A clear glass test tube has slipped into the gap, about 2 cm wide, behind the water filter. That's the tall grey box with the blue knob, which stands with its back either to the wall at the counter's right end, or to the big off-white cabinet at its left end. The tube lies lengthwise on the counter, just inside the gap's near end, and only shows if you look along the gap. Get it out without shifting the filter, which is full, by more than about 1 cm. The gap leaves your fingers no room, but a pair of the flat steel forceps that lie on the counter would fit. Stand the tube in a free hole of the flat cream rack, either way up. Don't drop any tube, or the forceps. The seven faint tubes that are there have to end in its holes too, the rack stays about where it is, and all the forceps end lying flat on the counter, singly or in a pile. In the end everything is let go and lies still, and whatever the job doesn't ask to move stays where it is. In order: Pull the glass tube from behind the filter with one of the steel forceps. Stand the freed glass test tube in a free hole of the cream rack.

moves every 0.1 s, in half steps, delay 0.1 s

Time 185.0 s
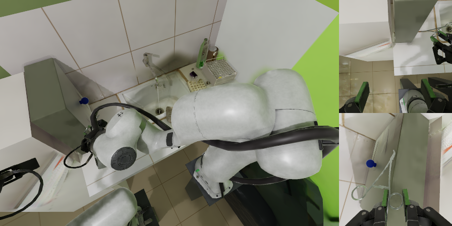C559 R411662326435557550455524414028e554576292 L392622279476586544588500547091e482628181

R446548426540436482490e430502505
R453550426537436481490e433502510
R460554428533436480490e435502515
R468554430531438480490e438502520
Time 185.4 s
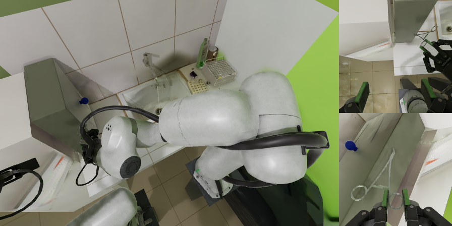C559 R405668316426553542487549414028e547576290 L392622279476586544588500547091e482628181

R475554435529440479490e443502523
R480550438524442480490e447502526
R485546442523444479490e452502528
R490540449520448481490e456502529
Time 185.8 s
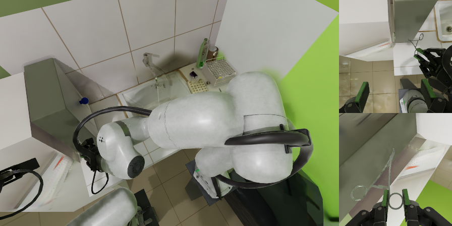C559 R404675307421554529517565426028e541577291 L392622279476586544588500547091e482628181

R494536457518452482490e462502531
R496530462517454484490e466502532
R499524466515458485490e470502531
R498518470512464487490e475502530
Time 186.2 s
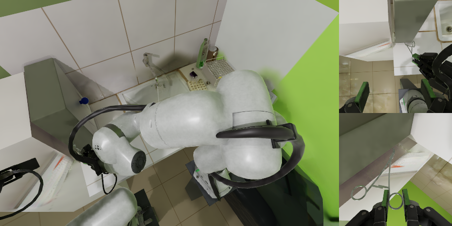C559 R404681302420558518539573444028e536577293 L392622279476586544588500547091e482628181

R499512475510468488490e477502529
R500508479507472490490e480502526
R498506485505476491490e483502524
R498502487502482492490e485500523
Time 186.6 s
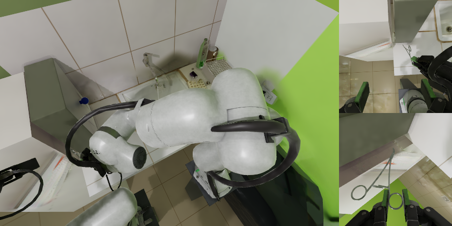C559 R405684300421560511552575459028e534577295 L392622279476586544588500547091e482628181

R497500489498488493490e488500519
R496496491495492495490e491500518
R496496493495494496490
R496494493495496496490
